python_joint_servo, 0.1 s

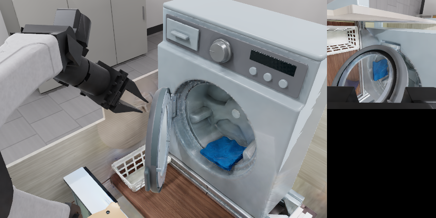R joints 42 62 58 -49 29 -59, 261 80 325, 71 -1 -70, 70 2 71, 21. Camera -41 -324 688, 54 59 -60, 74 -67 0
arm.servo_j([0.733, 1.078, 1.004, -0.859, 0.508, -1.023])
arm.gripper.move(0.021)

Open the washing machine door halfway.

arm.servo_j([0.918, 0.953, 0.951, -0.860, 0.709, -0.936])
arm.gripper.move(0.061)
